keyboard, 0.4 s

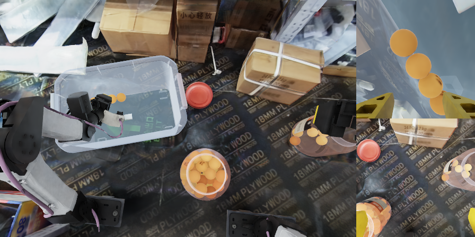R 333 363 102, 6 89 45, 99 -1 -12, 94. L -297 746 263, 6 77 64, -38 61 -69, 47. Camera 844, 0 96 27, 100 0 0

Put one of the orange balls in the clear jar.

L> f21 w18 j1 x1
